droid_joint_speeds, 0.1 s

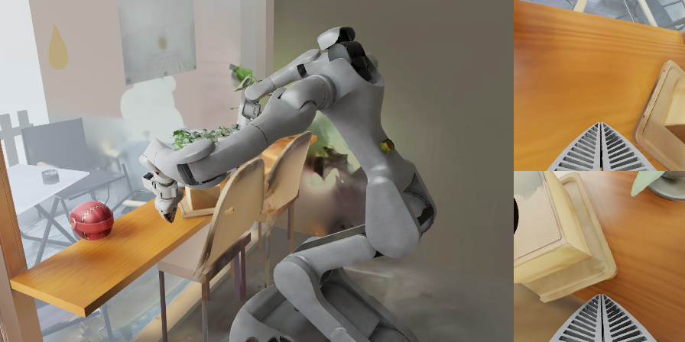R joints 49 -42 -123 -93 121 -47 -10, 507 -105 41, 8 29 -95, 53 -82 -21, 0. L joints 29 71 34 -105 -118 48 28, 520 232 25, 38 -36 -85, -2 -92 39, 0. Base. Camera -551 1202 728, 54 -77 -34, -82 -58 0

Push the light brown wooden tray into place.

[-0.01, 0.01, 0.00, 0.02, 0.00, 0.00, 0.01, 1.00, -0.08, -0.06, 0.03, 0.03, 0.03, 0.08, 0.03, 1.00, 0.000, 0.000, 0.00]
